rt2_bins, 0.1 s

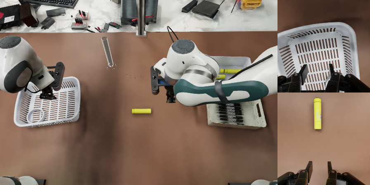R 415 -124 146, 0 0 -100, 100 1 0, 33. L 424 421 161, 0 0 -100, -100 -2 0, 47. Camera 8 -1 937, 48 2 -88, 2 -100 -2

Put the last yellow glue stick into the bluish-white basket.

0 124 147 119 128 128 128 159 129 149 131 128 128 128 117
